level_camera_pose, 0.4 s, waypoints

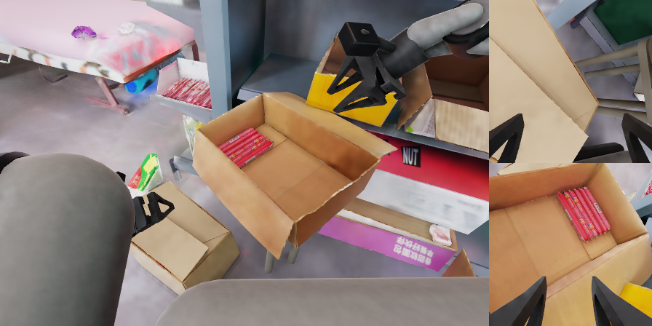R 168 237 389, -60 77 19, -14 -33 93, 39. L -218 522 325, 42 69 58, 80 -59 12, 86. Base. Camera 901, 0 72 69, 100 0 0
R542559347440577519486467593039 L445630331542569558580441512086 B500500500

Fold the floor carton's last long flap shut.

R542559347440577519486467593040 L439622320541571558581443513086
